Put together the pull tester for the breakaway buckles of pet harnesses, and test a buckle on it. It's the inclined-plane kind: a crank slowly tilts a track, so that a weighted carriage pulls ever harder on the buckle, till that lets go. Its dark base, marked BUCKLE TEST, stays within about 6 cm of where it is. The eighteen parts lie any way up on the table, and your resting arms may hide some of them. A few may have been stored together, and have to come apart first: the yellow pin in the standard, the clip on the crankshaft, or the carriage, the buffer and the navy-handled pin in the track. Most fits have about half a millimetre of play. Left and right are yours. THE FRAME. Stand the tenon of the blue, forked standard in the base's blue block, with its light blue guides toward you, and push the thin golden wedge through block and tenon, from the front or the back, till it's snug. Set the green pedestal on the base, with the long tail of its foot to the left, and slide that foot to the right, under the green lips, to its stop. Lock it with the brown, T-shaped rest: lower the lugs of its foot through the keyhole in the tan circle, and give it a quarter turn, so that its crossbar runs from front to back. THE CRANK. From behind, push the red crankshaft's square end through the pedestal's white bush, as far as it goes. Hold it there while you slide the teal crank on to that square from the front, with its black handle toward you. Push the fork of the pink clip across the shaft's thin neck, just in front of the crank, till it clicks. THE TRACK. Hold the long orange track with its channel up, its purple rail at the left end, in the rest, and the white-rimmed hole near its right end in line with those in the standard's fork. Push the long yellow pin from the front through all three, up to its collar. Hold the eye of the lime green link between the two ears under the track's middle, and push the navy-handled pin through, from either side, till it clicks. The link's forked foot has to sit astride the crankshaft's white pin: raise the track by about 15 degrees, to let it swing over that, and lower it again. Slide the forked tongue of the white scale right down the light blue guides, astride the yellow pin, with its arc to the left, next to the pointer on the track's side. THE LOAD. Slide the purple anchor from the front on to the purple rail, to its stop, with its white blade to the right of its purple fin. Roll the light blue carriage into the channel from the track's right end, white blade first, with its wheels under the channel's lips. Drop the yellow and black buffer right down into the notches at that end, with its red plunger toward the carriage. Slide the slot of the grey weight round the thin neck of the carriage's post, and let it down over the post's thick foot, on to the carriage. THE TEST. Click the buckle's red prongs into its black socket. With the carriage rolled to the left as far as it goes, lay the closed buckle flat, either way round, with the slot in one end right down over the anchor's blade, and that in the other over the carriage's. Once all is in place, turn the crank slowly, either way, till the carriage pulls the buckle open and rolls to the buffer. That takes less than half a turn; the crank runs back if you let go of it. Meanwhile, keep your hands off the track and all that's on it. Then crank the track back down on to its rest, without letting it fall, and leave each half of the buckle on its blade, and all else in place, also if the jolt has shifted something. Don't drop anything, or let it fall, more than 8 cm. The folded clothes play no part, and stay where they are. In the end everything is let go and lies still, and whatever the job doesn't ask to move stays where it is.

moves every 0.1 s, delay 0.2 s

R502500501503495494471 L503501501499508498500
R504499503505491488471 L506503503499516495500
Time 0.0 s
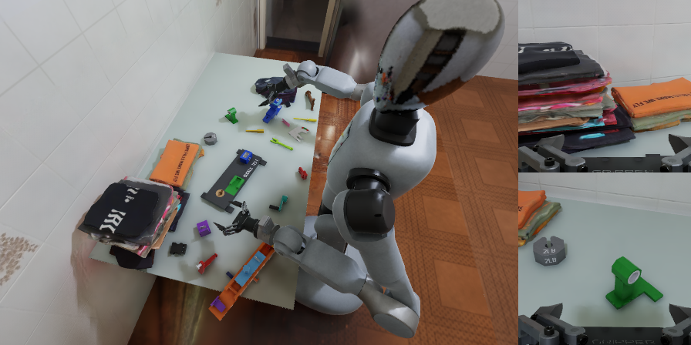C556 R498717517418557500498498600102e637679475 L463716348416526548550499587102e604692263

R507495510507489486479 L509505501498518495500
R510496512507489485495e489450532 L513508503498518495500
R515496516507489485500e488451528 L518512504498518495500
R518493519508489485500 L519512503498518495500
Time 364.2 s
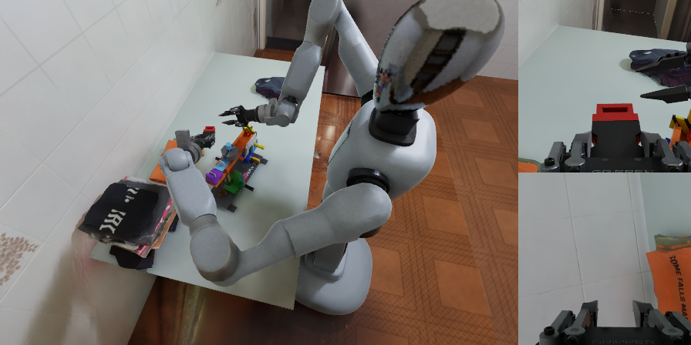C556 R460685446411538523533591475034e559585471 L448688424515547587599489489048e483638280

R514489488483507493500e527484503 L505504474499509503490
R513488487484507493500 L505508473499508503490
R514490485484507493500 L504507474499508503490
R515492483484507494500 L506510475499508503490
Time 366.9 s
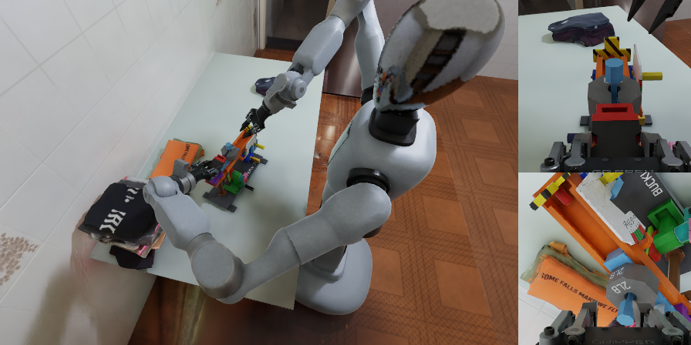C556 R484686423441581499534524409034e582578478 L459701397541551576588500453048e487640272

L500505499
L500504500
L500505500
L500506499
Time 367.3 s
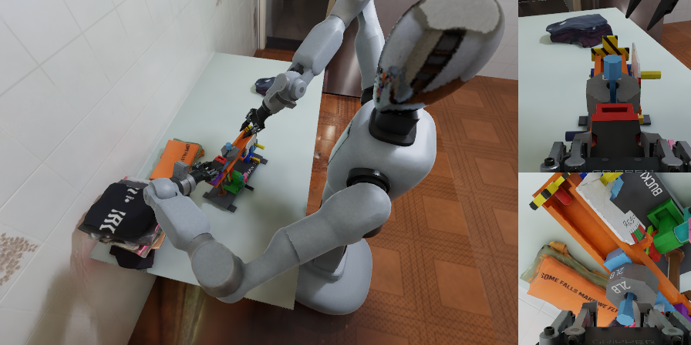C556 R484686423441581499534524409034e582578478 L459702397542550576588500452048e486640273

L500506499
L500507499
L501508499
L501510499
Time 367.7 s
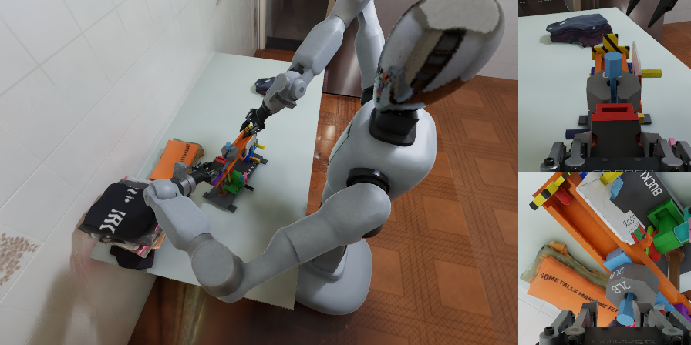C556 R484686423441581499534524409034e582578478 L459703397542550576588500452048e486641273

L500510499
L500510499
L500509499
L501508499
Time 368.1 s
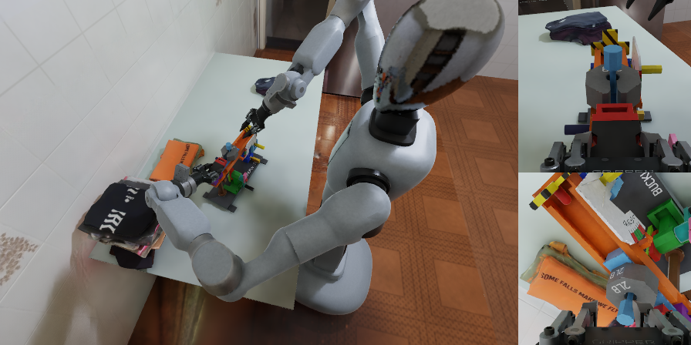C556 R484685423441581499534524409034e582578478 L459706397542550576587500452048e486642274

L501507499
L501506499
L500506499
L500505499
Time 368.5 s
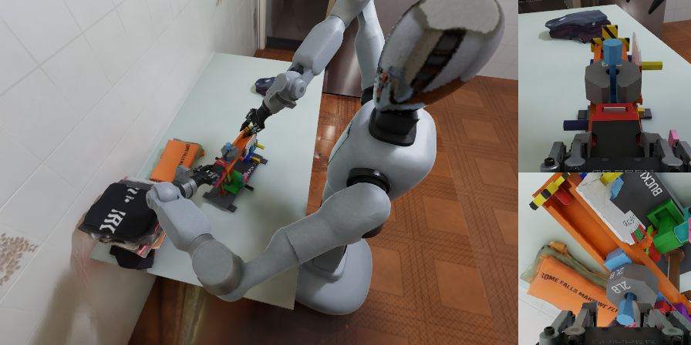C556 R484686423441581499534524409034e582578478 L459708397542550576588500452048e486643274

L501504499
L501503499
L501503499
L500503499
L500503499
L501503499
L501503499
L500502500
L500500500
L500500500499500500520
L500501500499500500520
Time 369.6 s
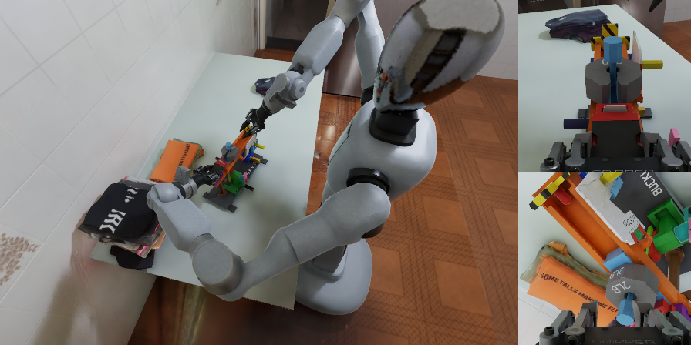C556 R484686423441581499534524409034e582578478 L459708397542550576588500452048e486643274

L500500500500500500518
L500497501501500500506
L500497501
L500498501
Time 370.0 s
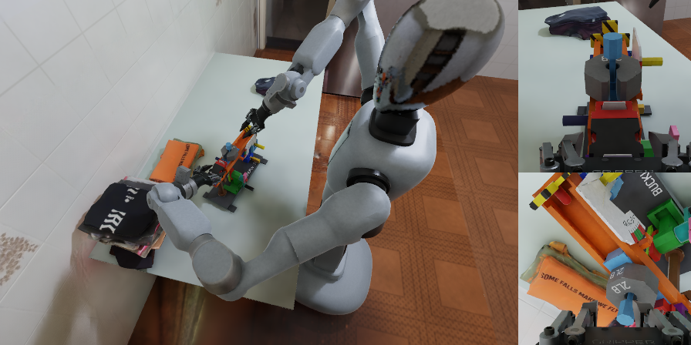C556 R484686423441581499534524409034e582578479 L459709397542550576588499452066e486643274

L500498501
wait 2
R508508491493503498500 L494492489
R515517482485506495500 L487485478
R519524477483507494500 L485479474500495500500
R517526478484508494500 L491478477499492499500
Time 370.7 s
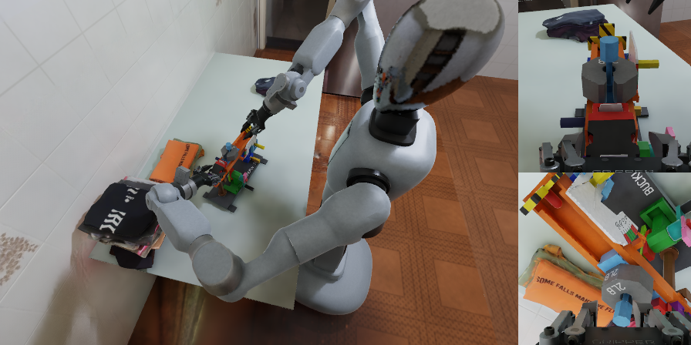C556 R486687421442582495531516406034e582580480 L459707394543550575587499451067e487642272

R517528479485508494500 L508476483499488497500
R515529480486507495500 L519473490500485496500
R515531481486507495500e492531514 L531475491500485495500
R514533482486508495500e493534514 L535476494500486496500
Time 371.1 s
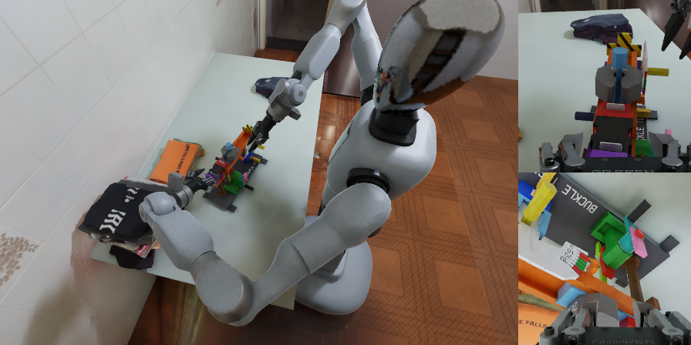C556 R492697412448583483520492402034e580588484 L456698385531549581594496466067e494638260

R513533483486508496500 L538480495501486496500
R512533484487508496500 L538482496501485495500
R512535487487508496500 L539491493501484493500
R510536488487508496500 L539495492503484493500
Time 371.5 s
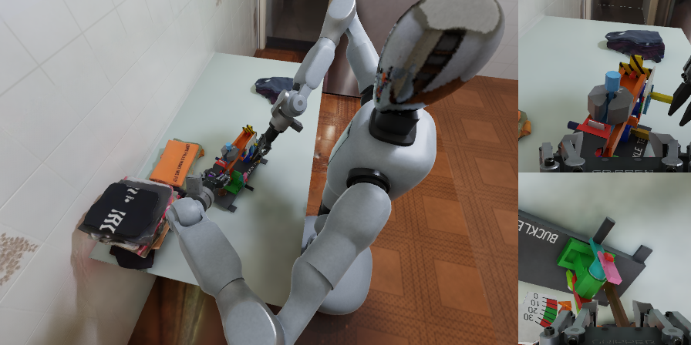C556 R496710405449582472508472404034e577600489 L466689382513547587599490490067e509634243

R509537491488509496500 L537505488503485492500
R507537492488510496500 L535511486504485491500
R506538494488510497500e502542507 L526517485504485490500
R505536496488510497500e505541507 L521518487504487491500
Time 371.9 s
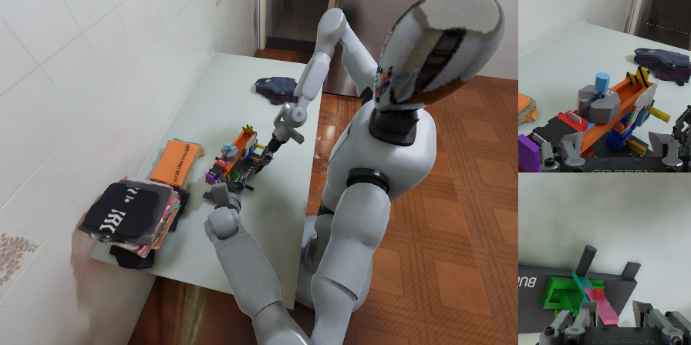C556 R499723400449578463495454411034e574613491 L477688377495543590597480515067e524631232

R504524498492507497500 L513513492502492494500
R500518500493506498500 L508506497501497497500
R497516500492507500500
R500519502493507499500
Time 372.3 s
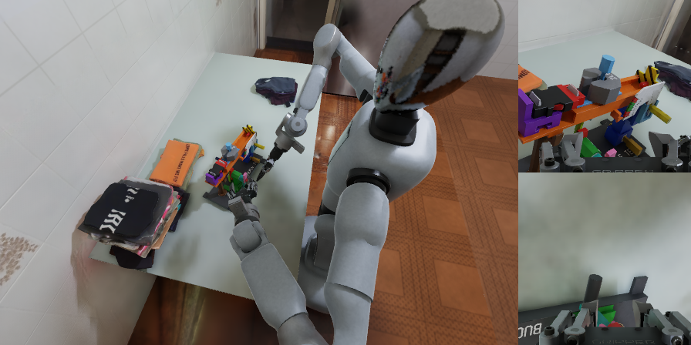C556 R501735398447574458483442420034e575625493 L484694372485539591591470528067e533628227

R501515501495506498500
R500508501497504499500
R498505502496503500500
R497506504495505500500
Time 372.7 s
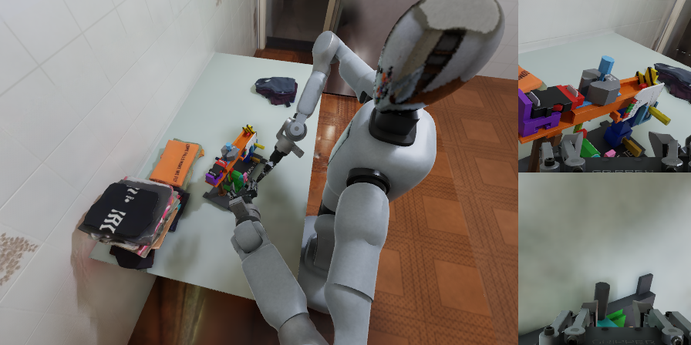C556 R500740398445571456475436427034e576632494 L484694372485539591591469528067e533628227

R497508505495506499500
R498507504495505499500
R497506504496505500500
R497505504497504500500
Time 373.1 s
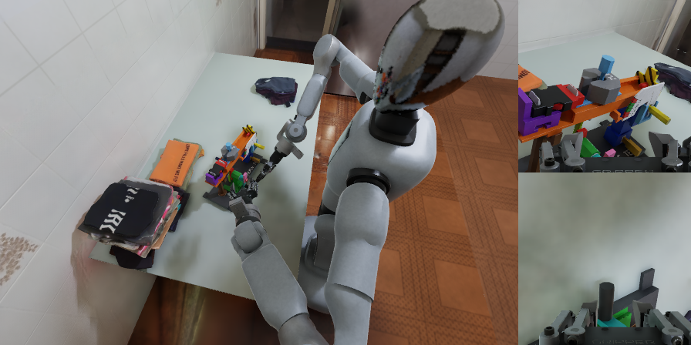C556 R499743399442568455470431434034e578635494 L484694372485539591591469529067e534628227

R499502501
hold
hold
hold
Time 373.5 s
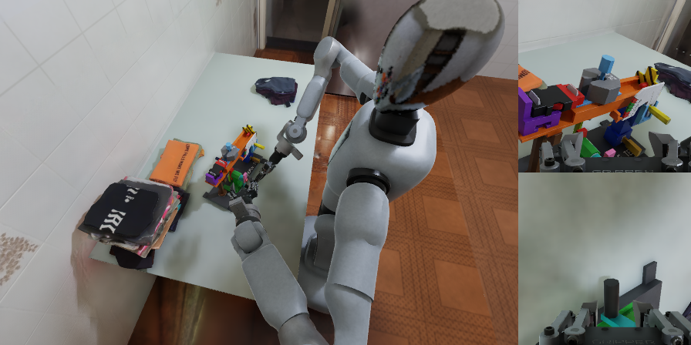C556 R498744400440567455467429438034e578637494 L484694372485539591591469529067e534628227

R495507496
R491513493
R490512492
R492510494
R492508495
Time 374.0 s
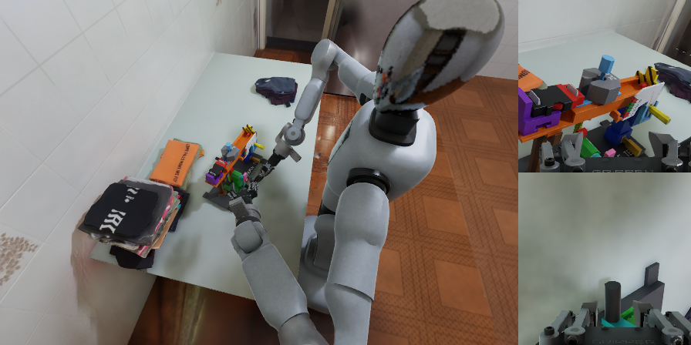C556 R496747399440567455467429438034e575639493 L484694372485539591591469529067e534628227

R494508496
R494506496
R495506496
R495505496
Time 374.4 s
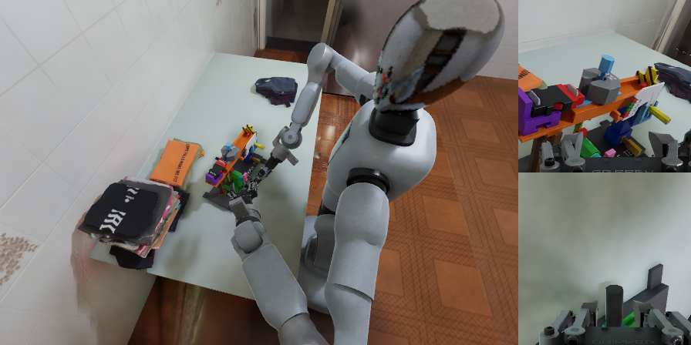C556 R494750397440567455467429438034e572642491 L484694372485539591591469529067e534628227

R496505497
R496504497
R497502498500500500465
R498500498500500500465
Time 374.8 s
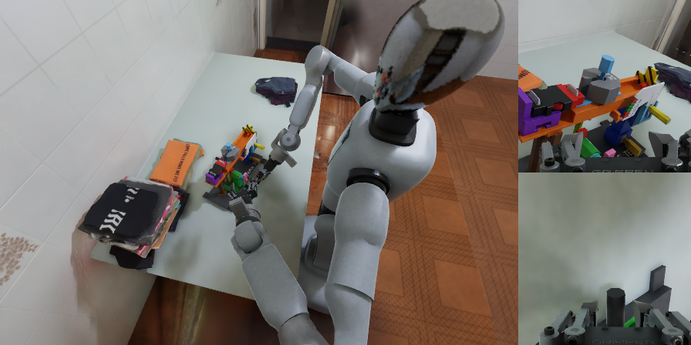C556 R492752396441567455467429438034e570643490 L484694372485539591591469529067e534628227

R499500499500500500476
R500500499500500500482
R500500500500500500482
R500500500500500500482
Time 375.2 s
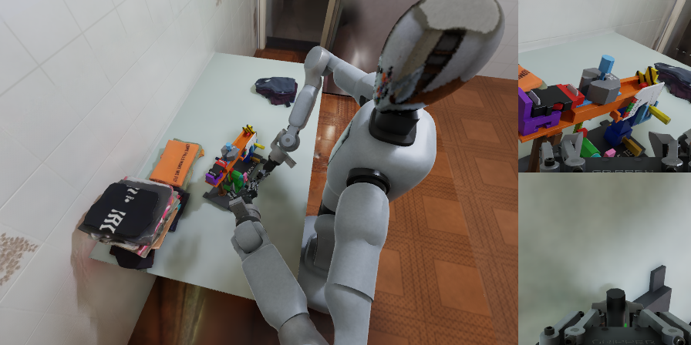C556 R492753395440567455467429438018e569644489 L484694372485539591591469529067e534628227

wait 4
R499500498
R498500496
R497500495
R497500495
R497500495
R497499496
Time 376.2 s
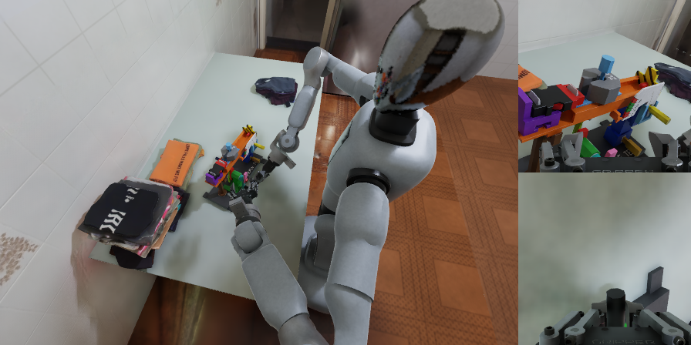C556 R491752394440567455467429438018e568644489 L484694372485539591591469529067e534628227

R498499496
R498499496
R497499495
R497499495
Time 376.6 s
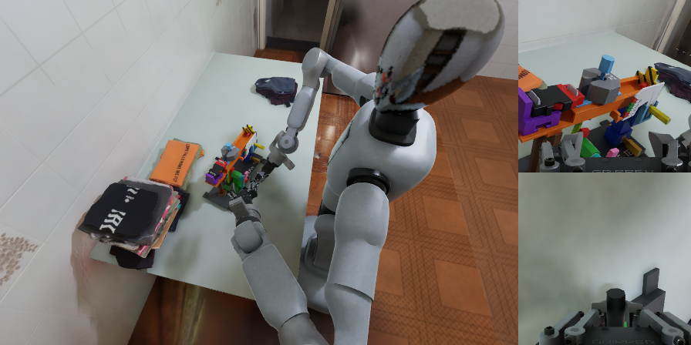C556 R490752392440567455467429438018e566645488 L484694372485539591591469529067e534628227

R498499495
R498499496
R498498495
R498497495
